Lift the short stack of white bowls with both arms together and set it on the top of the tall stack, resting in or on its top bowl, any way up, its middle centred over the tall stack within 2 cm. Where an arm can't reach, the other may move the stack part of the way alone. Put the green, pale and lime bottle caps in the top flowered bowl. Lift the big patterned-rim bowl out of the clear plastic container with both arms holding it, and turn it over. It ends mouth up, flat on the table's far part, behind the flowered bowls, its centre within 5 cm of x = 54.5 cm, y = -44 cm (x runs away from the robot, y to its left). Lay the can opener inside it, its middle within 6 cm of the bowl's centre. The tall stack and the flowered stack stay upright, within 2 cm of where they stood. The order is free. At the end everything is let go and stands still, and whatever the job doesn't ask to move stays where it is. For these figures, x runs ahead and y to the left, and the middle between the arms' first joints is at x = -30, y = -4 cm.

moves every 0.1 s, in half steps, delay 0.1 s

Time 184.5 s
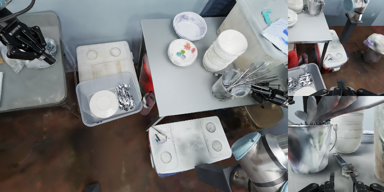C569 R659667336415525547548500587030 L441604315561574472488473404000

R479506542
R477504540
R476504537502498502500
R481502528
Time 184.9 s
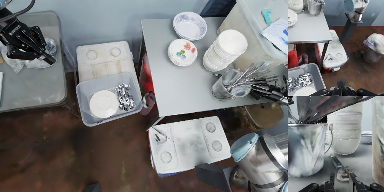C569 R656667341415524546548500588030 L441604315561574472488473404000

R481502526
R481500522
R479500522
R480500520
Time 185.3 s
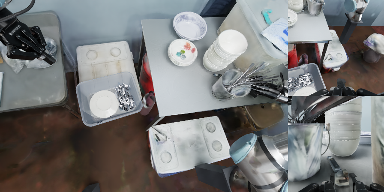C569 R654668344414523546547500588030 L441604315561574472488473404000

R484500516
R486502515
R485502512
R485502510
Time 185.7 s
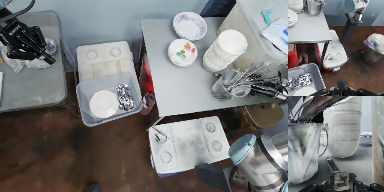C569 R652668346414523546547500588030 L441604315561574472488473404000

R485500510
R487500509
R487500507
R487500507
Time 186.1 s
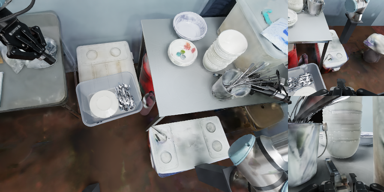C569 R650668347414523546547500588030 L441604315561574472488473404000

R487500507
R489500505
R489500505
R491500505
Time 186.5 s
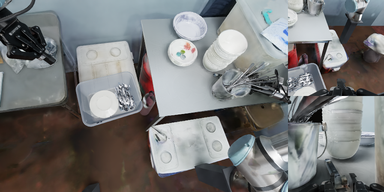C569 R649668348414523546547500588030 L441604315561574472488473404000

R491500505
R491500505
R491500505
R492500503
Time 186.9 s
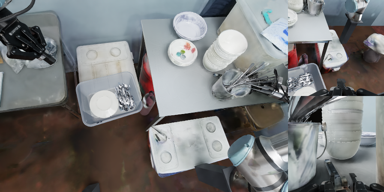C569 R648668349414523546547500588030 L441604315561574472488473404000

R492500503
R492500503
R491500505
R491500505
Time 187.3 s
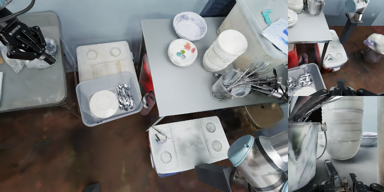C569 R647668349414523546547500588030 L441604315561574472488473404000

R491500505
R492500503
R494500503
R496498502
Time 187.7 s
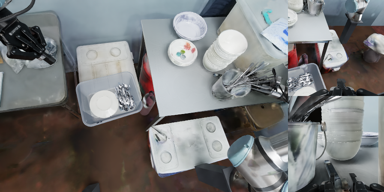C569 R646668349414523546547500588030 L441604315561574472488473404000

hold
hold
hold
R498498500500498498471
R500498500500498498471
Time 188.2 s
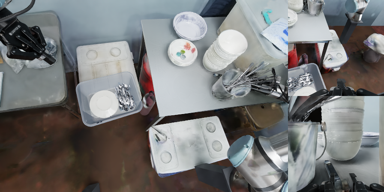C569 R646668350414523546547500588030 L441604315561574472488473404000

R500500500500498500471
hold
R502500500500500500479
R500500500500500500493
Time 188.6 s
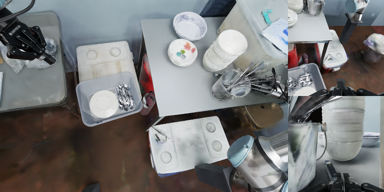C569 R646668350414523545546500589004 L441604315561574472488473404000

hold
hold
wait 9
R502500500500500500530
R502500500500500500530
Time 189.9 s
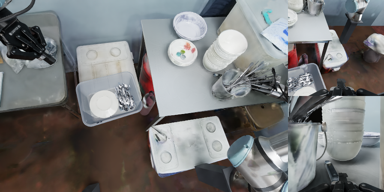C569 R646668349414523545546500589001 L441604315561574472488473404000

R502500500500500500530
R502500500500500500530
R502500500500500500521
R500500500500500500507
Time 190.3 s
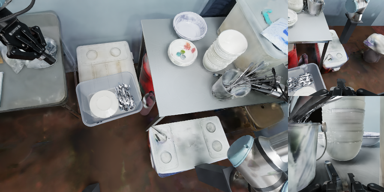C569 R646668350414523545546500589027 L441604315561574472488473404000

hold
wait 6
R502502498500502500505
R504502496500502500505
R507502493500502500505
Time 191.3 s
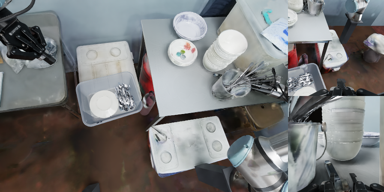C569 R646668350414523545547500589030 L441604315561574472488473404000

R509500491500502500505
R507500493
R507500493500500500509
R507500493500500500509
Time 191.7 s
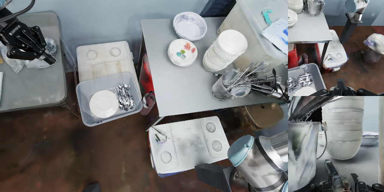C569 R647668349414523546547500588036 L441604315561574472488473404000

R507500493500500500509
R507500493500500500509
R507500493
R507498493
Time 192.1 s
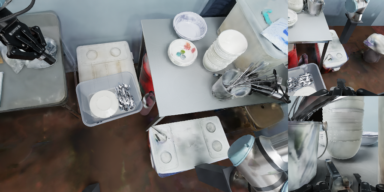C569 R648668348414523546547500588045 L441604315561574472488473404000

R505498494
R505498494500500500512
R502498496500500500512
R502498498500500500512
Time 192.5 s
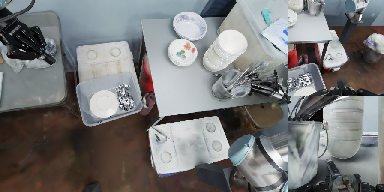C569 R648668347414523546547500588045 L441604315561574472488473404000

R500498498500500500512
R500500498500500500506
hold
hold
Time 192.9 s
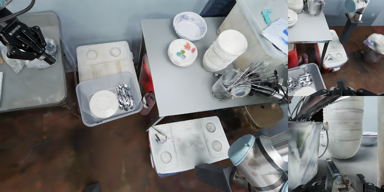C569 R649668347414523546548500588056 L441604315561574472488473404000

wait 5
R500502502
R498504502498500498500
R498504502
R498506502496500496500
R496506502
R496506502
R496504502
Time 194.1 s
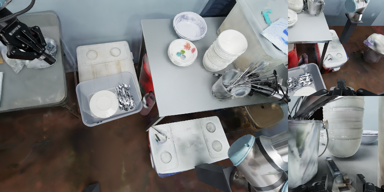C569 R648669347415525546548500588056 L441604315561574472488473404000

R498504502
hold
hold
hold
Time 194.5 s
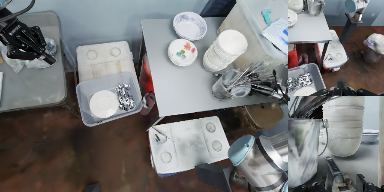C569 R648670347415525546548500588056 L441604315561574472488473404000

R498500500500500498460
R500500500500500498460
R500500500500500498460
hold
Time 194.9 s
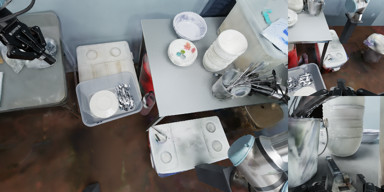C569 R648670348415526546548500588052 L441604315561574472488473404000

R500498500500500500460
R500498500500500500460
R500500500500500500460
R500500500500500500460
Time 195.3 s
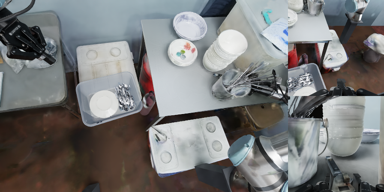C569 R648670348415526546548500588044 L441604315561574472488473404000

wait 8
R506500497
R513500493500502500490
R524498487500504500490
R534498484500506500490
R532498484500506500490
R536498482500508500490
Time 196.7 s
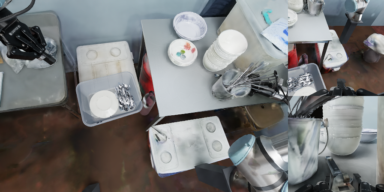C569 R650670346416526547549500587044 L441604315561574472488473404000

R538498480500508500490
R541498478500508500490
R543498477500508500490
R534498482500506500490
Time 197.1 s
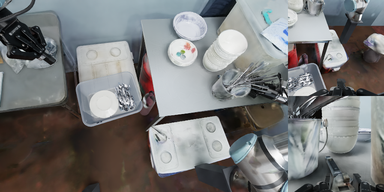C569 R655670344417526550551500586044 L441604315561574472488473404000

R534498480500506500490
R534498480500506500490
R539498478500508500490
R541496476500508500490
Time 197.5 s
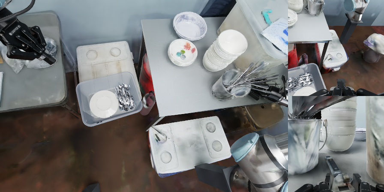C569 R659669342418526552554500584044 L441604315561574472488473404000

R543496475500508500490
R537498478500506500490
R535498478500506500490
R537498478500508500490
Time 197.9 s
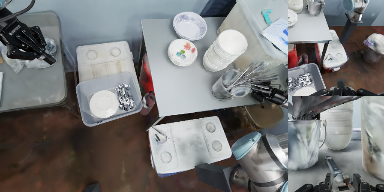C569 R664669339420526554556500583044 L441604315561574472488473404000

R539498476500508500490
R541498474500508500490
R541498474500508500490
R533498478500506500490
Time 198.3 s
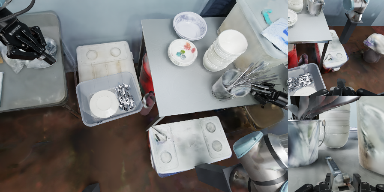C569 R668669336422526557559500581044 L441604315561574472488473404000

R531498479500506500490
R531496479500506500490
R529496479500506500490
R529498479
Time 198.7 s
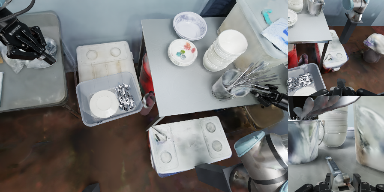C569 R672669334423526559561500579044 L441604315561574472488473404000

R526498481500506500490
R524498483
R522498484
R520498486500504500490
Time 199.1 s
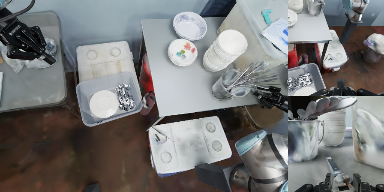C569 R675669331425526560562500578044 L441604315561574472488473404000

R517498488
R515498490
R515498490
R515498490500504500490
